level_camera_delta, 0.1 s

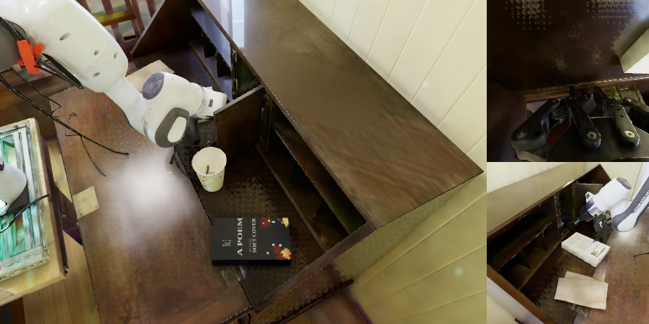R -14 768 677, 58 73 36, -41 -12 90, 34. Camera 778, 0 84 55, 100 0 0

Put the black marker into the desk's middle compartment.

R501500500500500500499
